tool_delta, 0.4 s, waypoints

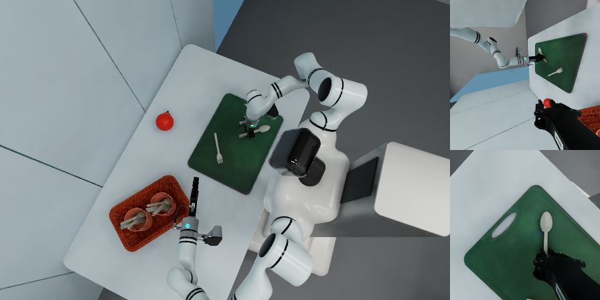R 106 1289 466, -2 100 0, 31 0 -95, 17. L -108 1053 189, 5 30 95, -19 94 -28, 28. Camera 1312, 0 96 29, 100 0 0

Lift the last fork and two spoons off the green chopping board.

R499500504500508499501 L500500500500500500501
